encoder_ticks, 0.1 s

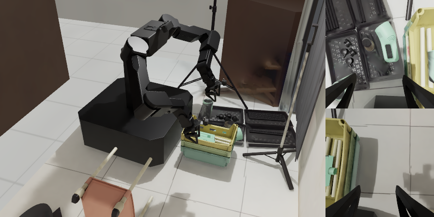R joints -62 51 107 -113 -98 -52 13, 500 -240 297, 47 9 -88, 16 -99 -1, 56. L joints 57 -45 -101 118 110 71 -2, 471 215 292, 46 1 -89, -1 -100 -1, 76. Torso joints 312. Base. Camera 888 -1525 1403, -35 75 -56, 91 42 0
1340,2632,3264,765,932,1451,2199,56,2692,1532,901,3386,3305,2852,2024,76,312,0,0,2048

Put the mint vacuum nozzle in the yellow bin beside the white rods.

1340,2632,3264,765,932,1451,2199,57,2693,1530,900,3391,3304,2852,2024,76,312,0,0,2048
